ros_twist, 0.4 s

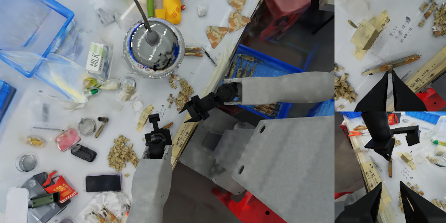R 318 -14 96, 43 70 -57, 86 -51 1, 42. L 377 106 41, 14 -16 -98, -76 -65 0, 10. Camera 358 54 868, 4 -7 -100, -87 -49 0

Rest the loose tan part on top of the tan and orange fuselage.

right_twist: {linear: {x: 0.000, y: 0.000, z: 0.000}, angular: {x: 0.00, y: 0.00, z: 0.00}}
right_gripper: {position: 0.043}
left_twist: {linear: {x: 0.004, y: -0.001, z: -0.004}, angular: {x: 0.00, y: 0.00, z: 0.00}}
left_gripper: {position: 0.004}
